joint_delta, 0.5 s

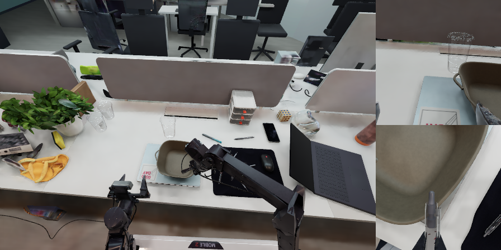R joints 51 114 110 -64 12 25, 317 38 159, 36 15 -92, 41 -91 1, 9. L joints 6 2 1 2 7 -5, 251 309 165, 100 0 -4, 0 -100 7, 86. Camera -43 72 859, 66 2 -75, 4 -100 1

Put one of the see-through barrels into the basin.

R490682739472442426491
